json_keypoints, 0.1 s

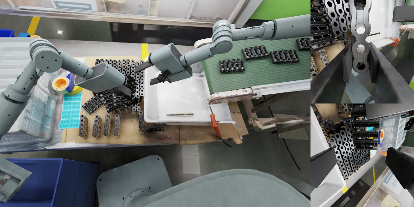R 549 -164 277, 31 63 -72, 33 64 70, 88. L 511 -67 240, -14 -61 -78, -31 -72 62, 22. Base. Head -20 67. Camera 215 -20 792, 35 -25 -90, -33 -94 13
{"right": {"points": [511.4, -239.1, 363.0, 531.3, -198.4, 239.5, 566.4, -129.8, 314.8]}, "left": {"points": [527.9, 6.1, 333.7, 504.1, -82.2, 253.2, 517.2, -51.7, 227.0]}, "base": [0.0, 0.0, 0.000], "head": [-0.358, 1.170]}

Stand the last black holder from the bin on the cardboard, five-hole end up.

{"right": {"points": [506.2, -289.2, 379.4, 526.5, -248.9, 255.8, 560.9, -179.6, 331.1]}, "left": {"points": [482.1, 16.3, 339.8, 473.8, -43.5, 235.1, 483.0, -17.7, 223.8]}, "head": [-0.357, 1.168]}
